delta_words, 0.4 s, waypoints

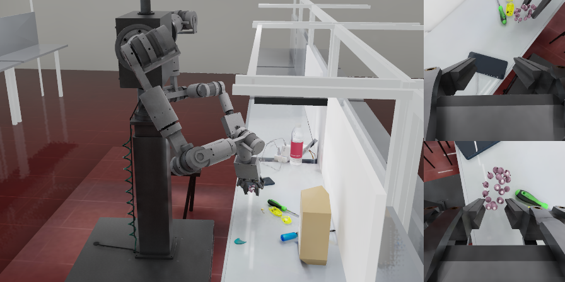R 166 862 1756, 17 87 45, 95 -2 -32, 35. L 154 803 1995, 33 82 -46, -84 3 -55, 65. Base. Camera 936, 0 34 94, 100 0 0

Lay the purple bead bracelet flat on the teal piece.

R left 28 down 8 near 107 cw 1 tipleft 1 close 6 L left 4 down 3 away 1 tipleft 1 open 2 B500500500
